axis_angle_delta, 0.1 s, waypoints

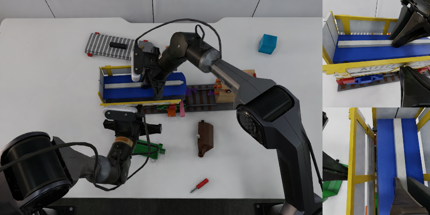R 391 54 128, -2 51 -86, 100 4 0, 14. L 303 70 127, 88 -22 -42, -17 -97 17, 0. Camera 11 5 845, 38 0 -92, -2 -100 -1

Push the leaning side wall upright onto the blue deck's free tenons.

right position: -0.3 0.0 0.0; rotation: -0.79 0.03 0.62 0.8; gripper: 0.0
left position: 0.9 -0.6 0.9; rotation: -0.54 -0.75 -0.38 1.5
